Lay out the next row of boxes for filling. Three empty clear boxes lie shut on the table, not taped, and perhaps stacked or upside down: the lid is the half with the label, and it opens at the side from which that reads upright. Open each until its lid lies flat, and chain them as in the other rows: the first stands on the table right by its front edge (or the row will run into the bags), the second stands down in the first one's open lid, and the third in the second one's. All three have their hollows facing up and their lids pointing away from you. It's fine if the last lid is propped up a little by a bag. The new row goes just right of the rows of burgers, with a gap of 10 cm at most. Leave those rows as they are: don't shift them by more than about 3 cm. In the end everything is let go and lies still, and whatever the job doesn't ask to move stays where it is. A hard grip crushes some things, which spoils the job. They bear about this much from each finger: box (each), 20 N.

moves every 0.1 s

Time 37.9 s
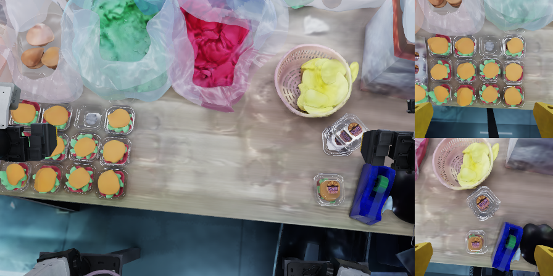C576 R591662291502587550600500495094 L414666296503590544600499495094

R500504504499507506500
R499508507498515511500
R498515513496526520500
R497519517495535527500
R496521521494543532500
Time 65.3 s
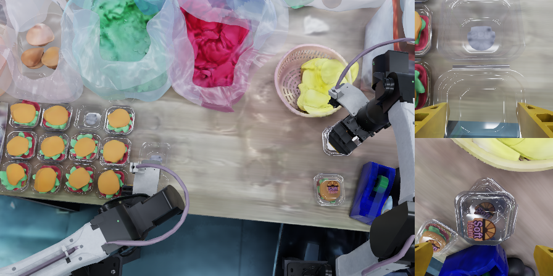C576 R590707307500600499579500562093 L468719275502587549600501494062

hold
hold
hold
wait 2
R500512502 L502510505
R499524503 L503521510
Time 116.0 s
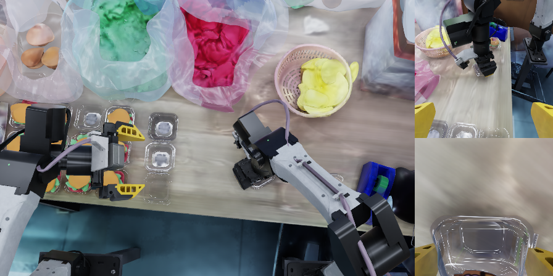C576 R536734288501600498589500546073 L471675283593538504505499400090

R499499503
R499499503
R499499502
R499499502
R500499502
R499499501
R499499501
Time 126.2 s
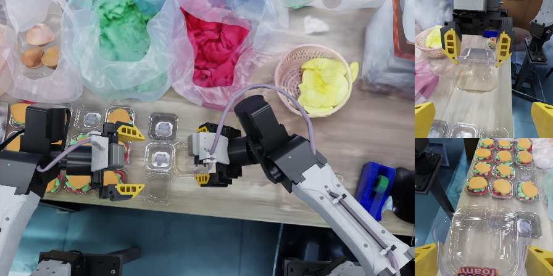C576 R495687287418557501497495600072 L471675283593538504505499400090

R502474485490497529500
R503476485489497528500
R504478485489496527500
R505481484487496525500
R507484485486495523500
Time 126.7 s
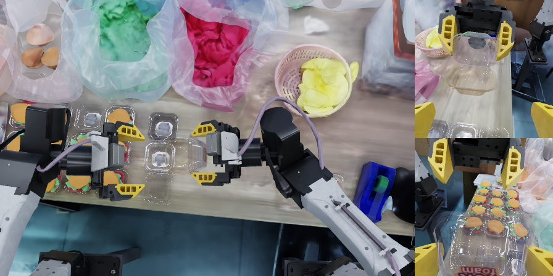C576 R494679287402519500498489599072 L471675283593538504505499400090

R508487485484495521500
R508492488483495519500
R506501491480495515500
R505510496478496511500
R504509499479497509500
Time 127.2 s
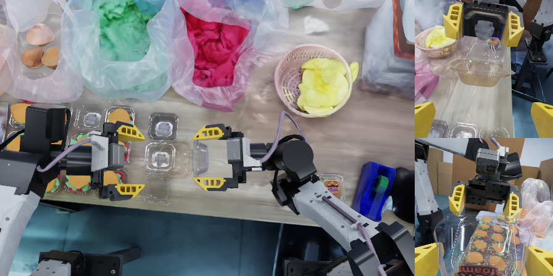C576 R495672284401486495496487599072 L471675283593538504505499400090

R503508500481498504500
R502508501484498500500
R502504501489500499500
R502502502493500500500
R502502501495501500500
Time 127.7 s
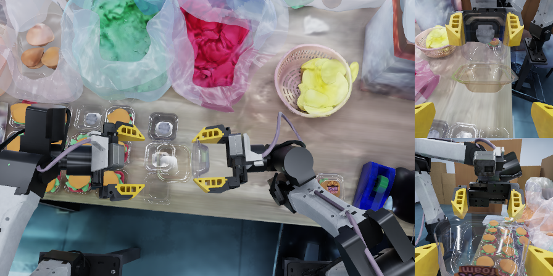C576 R495673283402483494494499600072 L471675283593538504505499400090

R502503501496501500500
R502502502
R501500502
R501500502
R501500502
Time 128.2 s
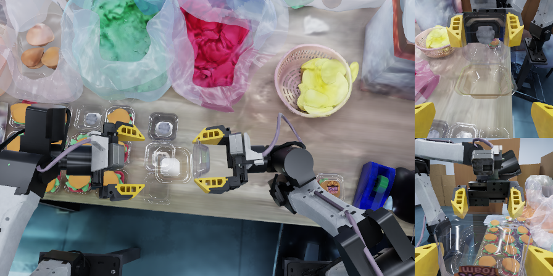C576 R495674283402483495494503600072 L471675283593538504505499400090

hold
hold
hold
hold
hold
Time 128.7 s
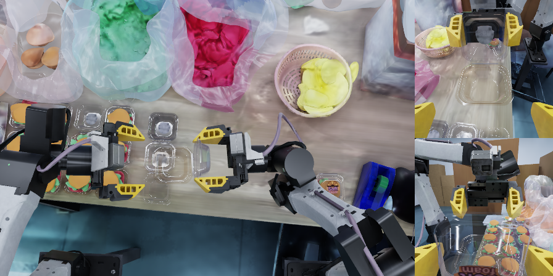C576 R495674284402483495495503600072 L471675283593538504505499400090

hold
hold
hold
hold
hold
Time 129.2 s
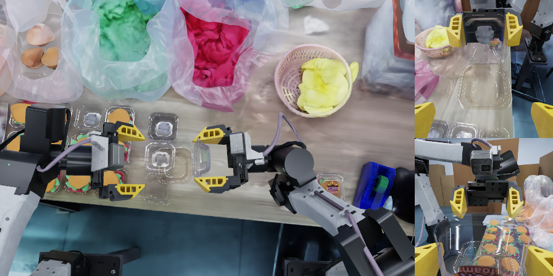C576 R496674284402483495495503600073 L471675283593538504505499400090

hold
hold
hold
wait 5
L506504501498501507500
L512508501496501514500
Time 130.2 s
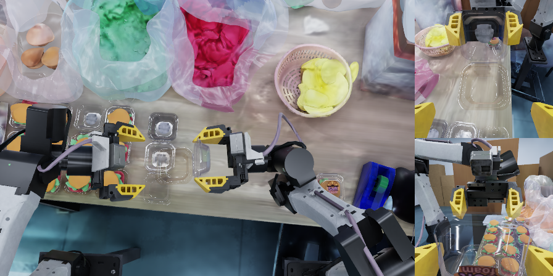C576 R496674284402483495495503600073 L471676282591540503504498400090

L519511504495501524500
L523512508497500531500
L521512510500498534500
L517513512502495534500
L511517513504494526500
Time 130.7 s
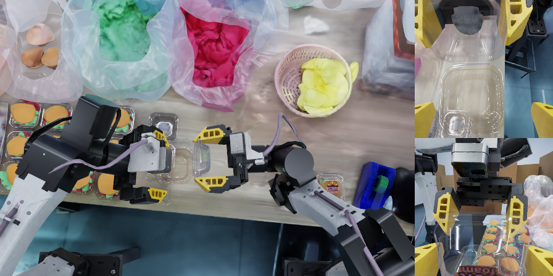C576 R496674284402483495495503600073 L482680280572570496500495400090

L509521514504493519500
L506521513503494511500
L506520510502495507500
L502517505500497505500
L501514502498498505500
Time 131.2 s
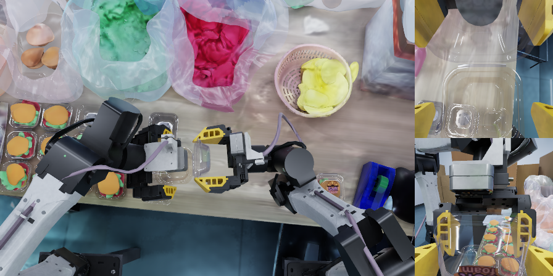C576 R496674284402483495495503600073 L485685283564577503505500400090

L501509502499499503500
L501508502499499503500
L501507501
L501507501
L501506501
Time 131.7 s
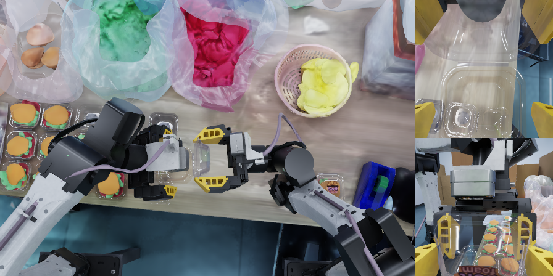C576 R496674284402483495495503600073 L485687283563578503505499400090

L500504501
L500502501
hold
hold
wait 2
L500499500500501500495
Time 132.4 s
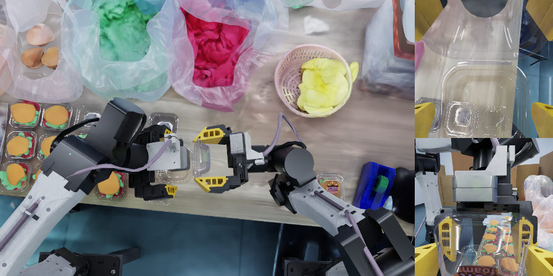C576 R496674284402483495495503600073 L485688284562579503506499400089

L500500500500501500495
L501499500500500499494
L500498500500500499494
L500498499500500499494
L500498499500500499494
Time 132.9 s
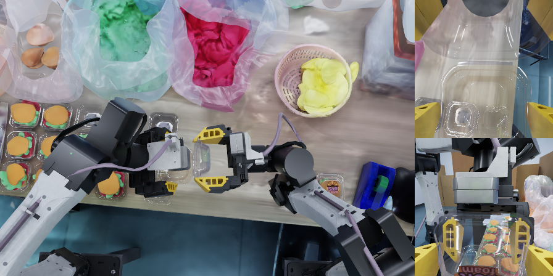C576 R496674284402483495495503600073 L485688284562579502506499400078

L500498499500500499494
L500498499500500499494
L500498499500500500494
L500499499500500499494
L500498499500500499494
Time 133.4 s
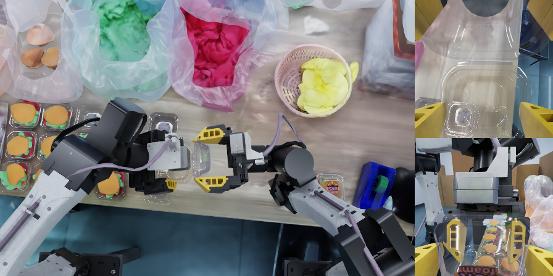C576 R496674284402483495495503600073 L485688284562579502506498400066

L500499499500500500494
L500499500501500500494
L500499500501500500494
L499499500501500500495
hold
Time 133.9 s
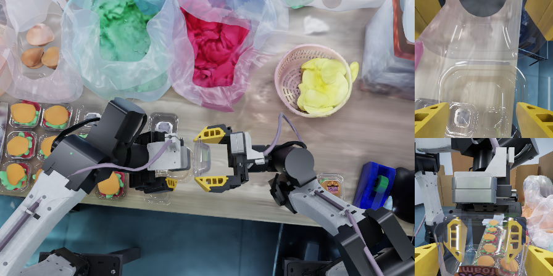C576 R496674284402483496495502600073 L485688284562578502506498400062

hold
L500499500501500500507
hold
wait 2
R500496499 L500497500501500496500
R500492498500500501500 L501494499501500492500
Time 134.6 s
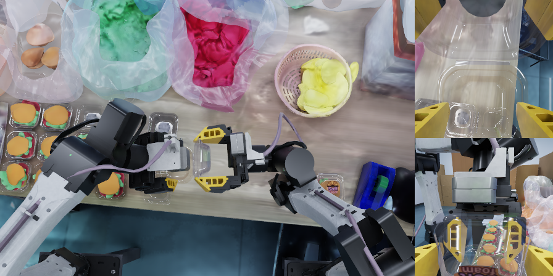C576 R496674284402483495495501600073 L485688283563578503506499400062

R501484498499500503500 L503488498501500486500
R502476498499500504500 L505482496501501480500
R503467498498501506500 L507475495501502474500
R503461497497501507500 L508471495501502470500
R504457498496501508500 L510467494500502467500
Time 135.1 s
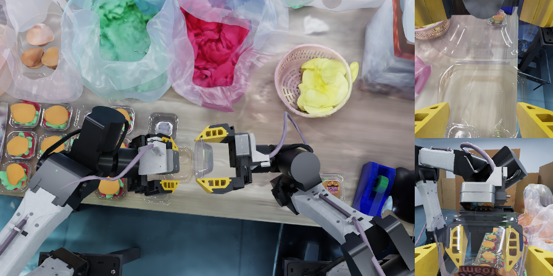C576 R497666282403478495495498600073 L487683283582557506506502400062

R503456498495500509500 L510466493499502465500
R503456497494500509500 L510465492498502465500
R502458496492499508500 L509466489496503465500
R502460496491499507500 L508467488494504468500
R501463497490498507500 L507470488491504471500
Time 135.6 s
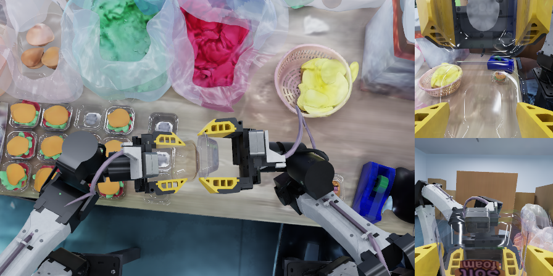C576 R499649281406467494496493600073 L492669282599508509508510401062

R500468498490498506500 L507475490489505475500
R501472499490499505500 L509479493488505477500
R501479500491499504500 L510486496488505482500
R500483501492499503500 L510490497488504486500
R499489502494499501500 L508495499490504492500
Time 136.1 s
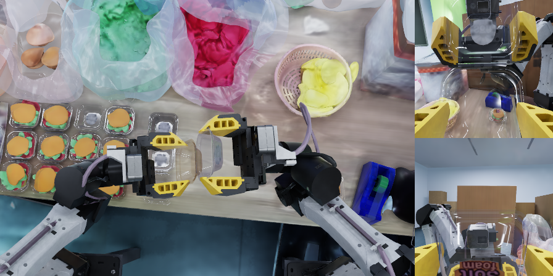C576 R500640280409460496496499600073 L493660280597478507508505400062

R498493501496499500500 L506498499492503497500
R498495500 L506500499494503499500
R498496498 L505501499495503500500
R498496498 L505501499496503500500
R498496497 L506501498497503500500
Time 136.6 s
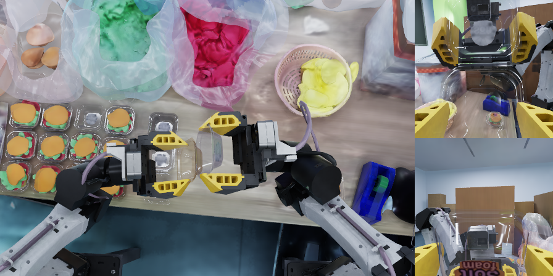C576 R499639281409459498496502600073 L494659280597476508508501400062

R498496497 L505501499497503500500
R499497496 L504501499498503500500
R499497496 L503501499
R499497496 L503500498
R500497496 L502500498
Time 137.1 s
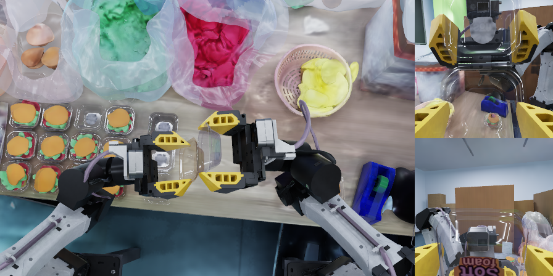C576 R499639281408460498496504600073 L494660280597476507507498400062

R500497496 L502499498
R500497497 L502499498
R500497497 L501499498
R500498497
R500499498
R500500498
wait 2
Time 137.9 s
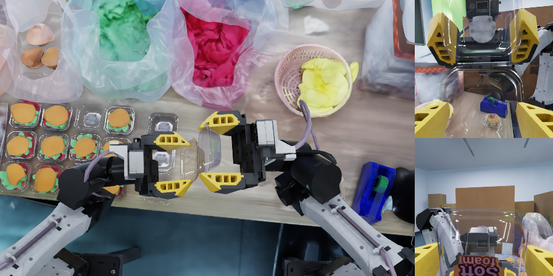C576 R499639281408460497496503600073 L495659280597476506506499400062

R500500499500500500522
R500500499500500500522
R502498504500502501511 L497498507501496499500
R503497506499503502500 L496497513501492498500
R503497507499503502500 L496497513501492498500
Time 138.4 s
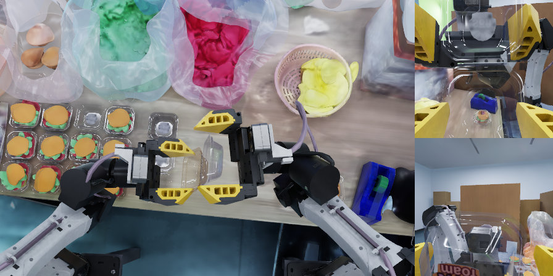C576 R498639278408461493492502600093 L496661276598478499498498400062

R503498506499503502500 L496496512501492498500
R514500507499503498500 L497496509501494498500
R525503507499502493500 L497497507502495499500
R529506512501503486500 L497497504502497499500
R525511512501502480500 L498498502
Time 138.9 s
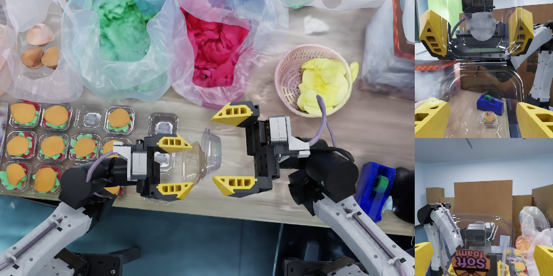C576 R505639283405469500498506600093 L495660279597477504504498400062

R526510507504500478500 L500500511496494501500
R532502499509497479500 L502502521491490503500
R536495493510498483500 L500505532487483505500
R535492491510499487500 L498505539486477506500
R528500508506509489500 L493511539486473510500
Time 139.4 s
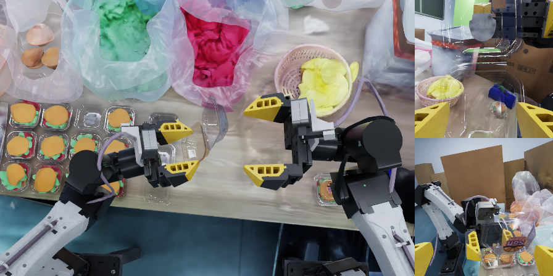C576 R518641286400496506506517598093 L496667291596493527525477406062

R522508527503519490500 L489515539487471513500
R521520538502526487500 L483518531489472516500
R525527544499531483500 L480519525491474518500
R531532539499531478500 L474521517492475521500
R536534534500529474500 L471521512493477523500
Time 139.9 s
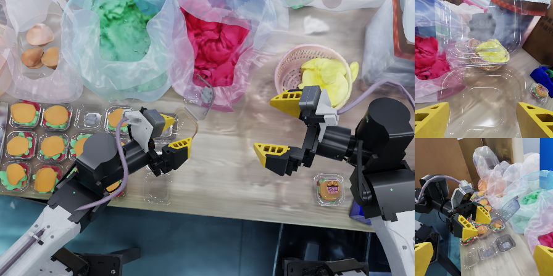C576 R528652297409521536541526588093 L487682302576532556564470429062

R541538523499525470500 L467520506493479525500
R544540515497522468500 L465520504493480526500
R547540503496517466500 L466521504491481525500
R550538495494513465500 L468524506489481524500
R548532488494508466500 L478534515484478520500
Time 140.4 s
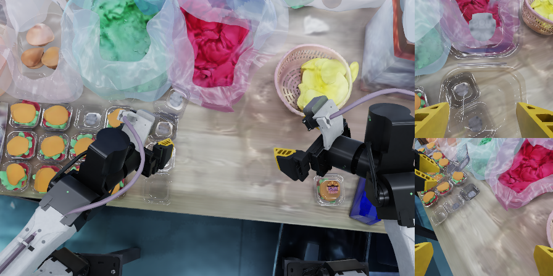C576 R544670295438563546569517570093 L473695303541567563588490454062

R545526485495505468500 L487547522480475517500
R538519485495502474500 L496555526480473512500
R532515486495501479500 L501555525483472508500
R521507493499500487500 L503545520488475504500
R511503498501499493500 L503536514491479502500
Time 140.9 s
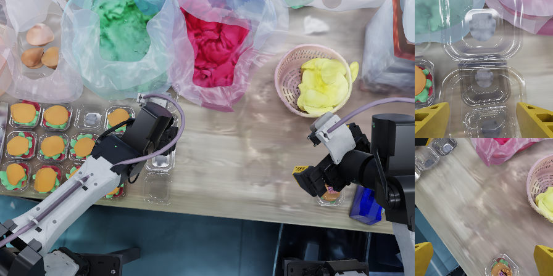C576 R556677288460582541574502567093 L470716313507586550599501484062

R505501500500499497500 L503520507495486500500
R503500499 L504509502498492499500
L505504499499495499500
L505503497499497499500
L506505497
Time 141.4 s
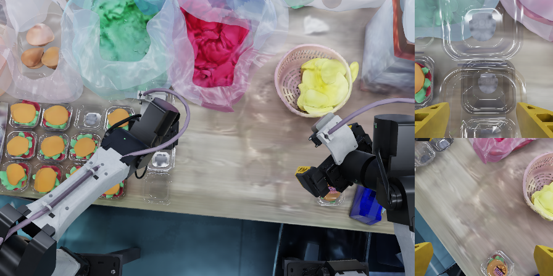C576 R557677288462583541574500567093 L470719315502587550600501493062

L505506496
L504505497
R498501500 L502503498
R498501500 L502501499
R498501500 L501501499
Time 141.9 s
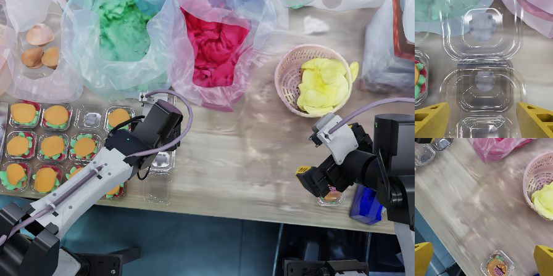C576 R558677288462583541574501567093 L471720314502587548600501494062

hold
hold
hold
hold
hold
L501509505500502500500
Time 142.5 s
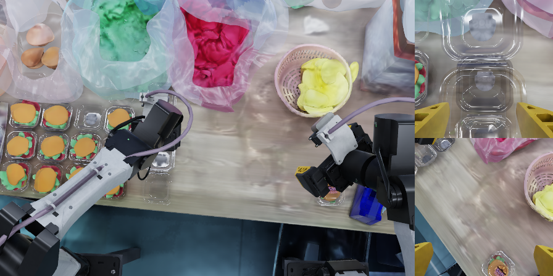C576 R557677288461583541574501568093 L471720315502587549600501494062

L502518511
L501524512
L499524509498503501500
L497519508499503500500
L495516507
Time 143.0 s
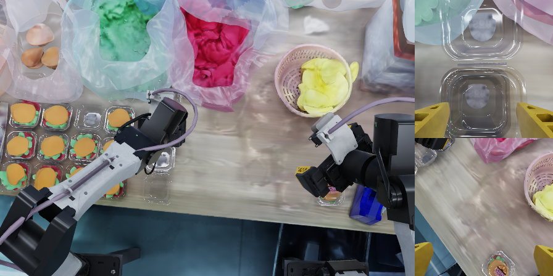C576 R557677288461583541574501568093 L474726319504586550600500492062

L494513503
L494511499497501501500
L494508498497501501500
L494507498
L495506498
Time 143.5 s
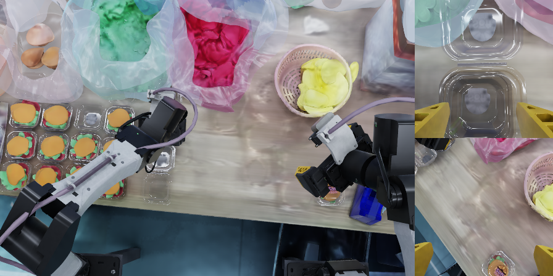C576 R557677288461583541574501568093 L474728320504587550600501492062

L495506498
L495505498
L496505498
L497504497
L498504497
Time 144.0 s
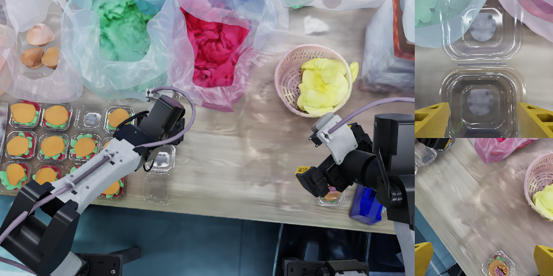C576 R557677288461583541574501568093 L473729320504587549600500491062

L498504497
L499503498
L499501499
hold
hold
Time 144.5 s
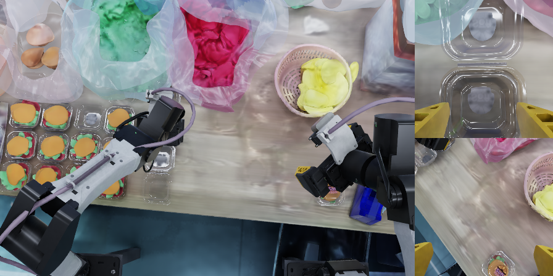C576 R557677288461583541574501568093 L473729320504587548600501491062

L500500499500500500525
L500500499500500500525
L500500500500500500513
hold
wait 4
L501487498
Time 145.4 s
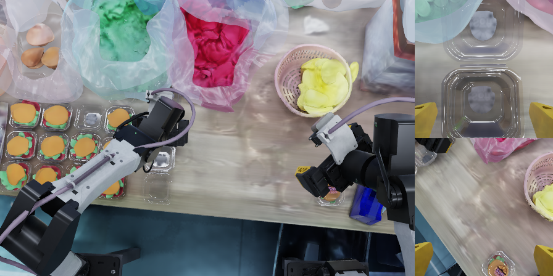C576 R557677288461583541574501568093 L472730319503588547600501491086

L501474496
L501453493
L506429496507500496500
L504413492512500493500
L498411484514500493500
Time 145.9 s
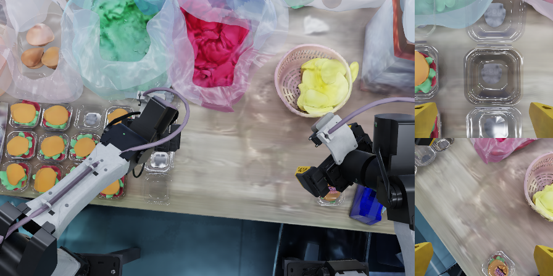C576 R557677288461583541574501568093 L467716311500590543599504491086

L490420472513500495500
L486427468513499495500
L482439467512499496500
L480450467510498497500
L482465471508498499500
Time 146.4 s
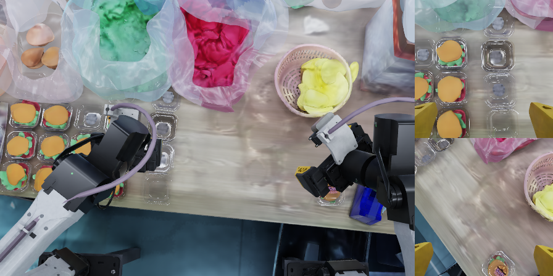C576 R557677288461583541574501568093 L460692297505585552599500490086

L484475475506498500500
L490486485505498500500
L494491492504498500500
L498495496
L498496497
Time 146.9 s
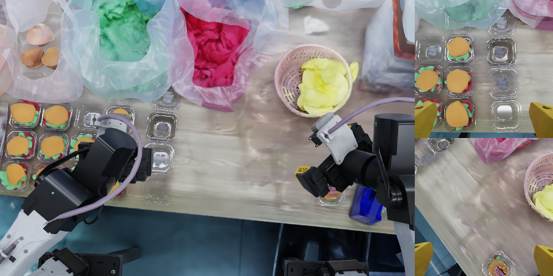C576 R557677288461583541574501568093 L457688293505584554600500491086

L498496497
L498496497
L499495498
L499496499
hold
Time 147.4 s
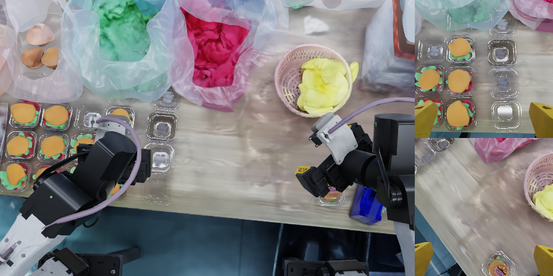C576 R557677288461583541574501568093 L456687293504583556600501492086

hold
hold
hold
hold
hold
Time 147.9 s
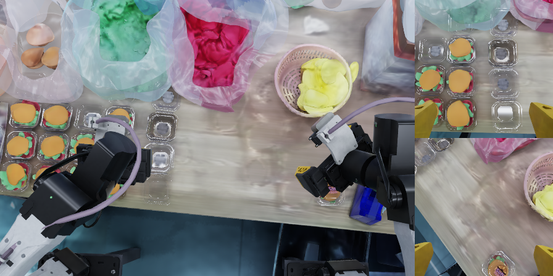C576 R557677288461583541574501568093 L456687293504583556600501492086

hold
hold
hold
hold
hold
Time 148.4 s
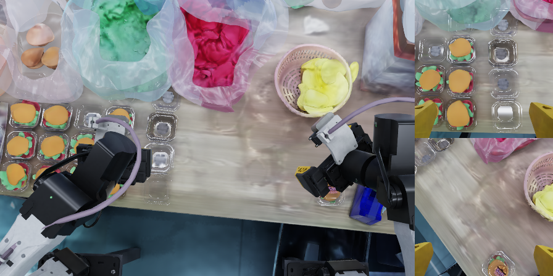C576 R557677288461583541574501568093 L456687293504583556600501492086

hold
hold
hold
hold
hold
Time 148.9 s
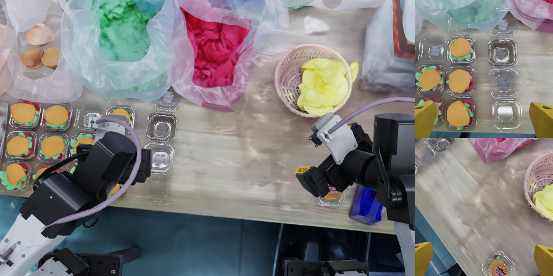C576 R557677288461583541574501568093 L456687293504583556600501492086

done
